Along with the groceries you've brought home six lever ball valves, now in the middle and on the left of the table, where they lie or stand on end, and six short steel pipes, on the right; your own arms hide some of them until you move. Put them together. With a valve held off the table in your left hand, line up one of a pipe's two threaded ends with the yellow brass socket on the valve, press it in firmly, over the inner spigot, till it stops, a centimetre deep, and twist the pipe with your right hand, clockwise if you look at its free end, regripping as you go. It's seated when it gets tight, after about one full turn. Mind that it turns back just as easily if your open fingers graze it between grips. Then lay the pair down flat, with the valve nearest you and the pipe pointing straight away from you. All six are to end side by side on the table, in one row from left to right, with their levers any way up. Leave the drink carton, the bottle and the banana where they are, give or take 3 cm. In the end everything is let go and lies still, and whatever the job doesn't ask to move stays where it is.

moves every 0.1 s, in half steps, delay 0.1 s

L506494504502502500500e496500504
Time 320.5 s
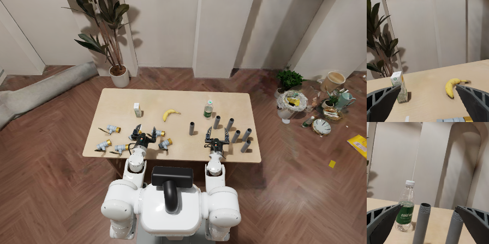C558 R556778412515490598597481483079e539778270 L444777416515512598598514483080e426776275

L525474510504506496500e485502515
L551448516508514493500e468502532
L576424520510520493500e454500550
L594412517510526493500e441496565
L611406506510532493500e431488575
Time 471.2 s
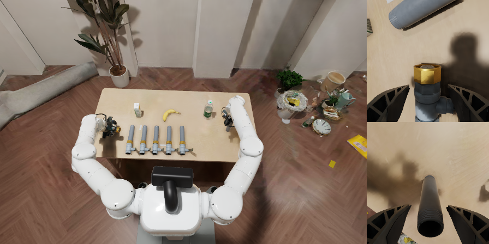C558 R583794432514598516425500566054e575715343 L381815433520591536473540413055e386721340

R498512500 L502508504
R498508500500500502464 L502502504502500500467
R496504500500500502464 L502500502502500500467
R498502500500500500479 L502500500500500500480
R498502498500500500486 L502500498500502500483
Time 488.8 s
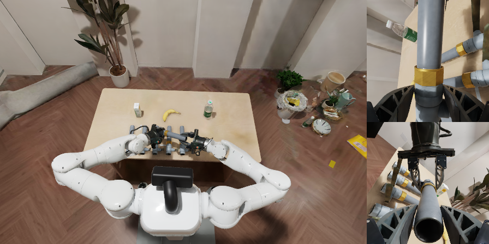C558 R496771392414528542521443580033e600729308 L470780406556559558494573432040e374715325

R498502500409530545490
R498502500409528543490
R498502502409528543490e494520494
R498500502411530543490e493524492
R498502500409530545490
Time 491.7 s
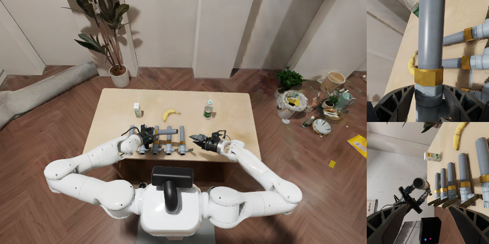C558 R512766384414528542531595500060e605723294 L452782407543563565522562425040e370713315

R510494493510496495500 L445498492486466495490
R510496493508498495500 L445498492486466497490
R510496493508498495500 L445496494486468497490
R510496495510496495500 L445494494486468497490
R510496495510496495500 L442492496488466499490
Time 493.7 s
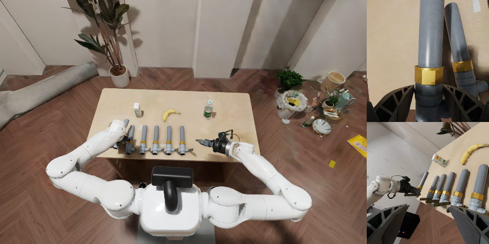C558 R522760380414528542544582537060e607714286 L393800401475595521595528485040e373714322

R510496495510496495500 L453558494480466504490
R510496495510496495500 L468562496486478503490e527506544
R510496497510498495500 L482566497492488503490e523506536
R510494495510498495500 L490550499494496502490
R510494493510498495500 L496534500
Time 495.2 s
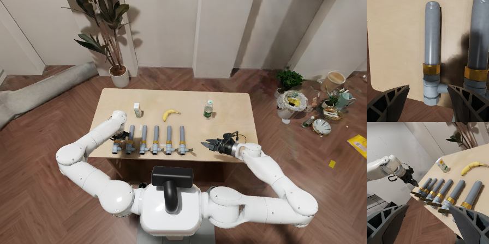C558 R528756376413528542549564559060e607707281 L392796403471595507596529500055e379709333

R504498500 L508492495
R504498500504500498500 L508490493e502480504
R504498500 L508488495e502476504
L508490495
R502498498502498498500 L508494495
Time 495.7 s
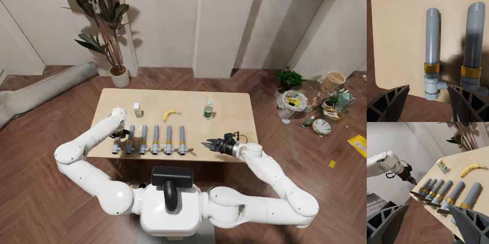C558 R529756376414528542550562560060e607706280 L393791404471595507596529501055e379705333

L508496493
R502498500504500500500 L510496493
L508498495
R502504496 L506502494e504484504
R500504496 L504508494e504486504
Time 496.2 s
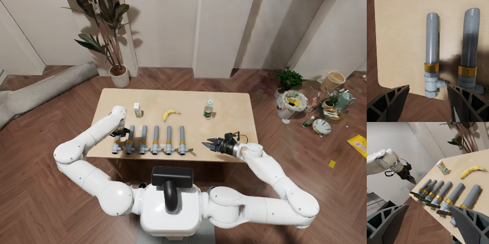C558 R530755376414527543550561562060e607706280 L394789404471595507596529500055e379704333

L504508494
L504508494
L502508494
L501510492
L502508494
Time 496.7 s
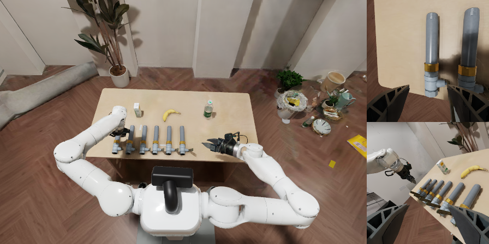C558 R530755376414527543550561562060e607706280 L394789403471595506596529500055e380702333

L502506496
hold
hold
hold
hold
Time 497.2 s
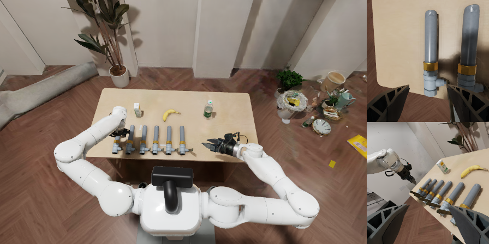C558 R530755375414527542550561562060e607706280 L394790403471595506596529500055e380702334

hold
hold
hold
hold
hold
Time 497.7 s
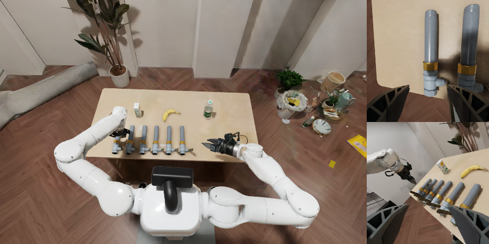C558 R530755375414527543550561562060e607706280 L394790403471595506596529500055e380702334

hold
hold
hold
hold
hold
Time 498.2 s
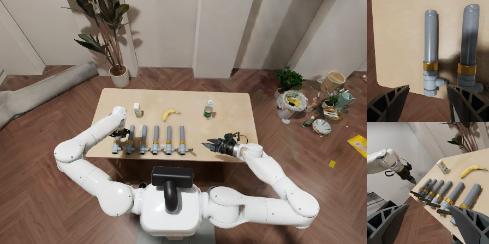C558 R530755375414527543550561562060e607706280 L394790403471595506596529500055e380702334

done
